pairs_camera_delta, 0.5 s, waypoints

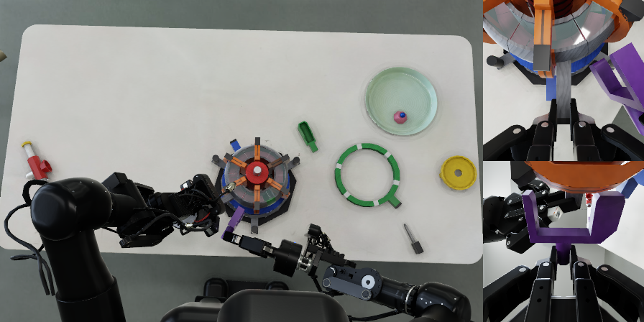R -27 172 1209, -94 -33 7, 1 20 98, 17. L -66 103 1229, 34 2 94, 48 86 -19, 15. Camera 1358, 0 -21 -98

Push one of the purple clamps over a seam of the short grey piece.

R: position x=-9 y=-11 z=+8 rotation rx=-0.2 ry=-0.6 rz=+0.5 grip=-17 | L: position x=+0 y=+0 z=+0 rotation rx=+0.1 ry=+0.1 rz=+0.1 grip=-15
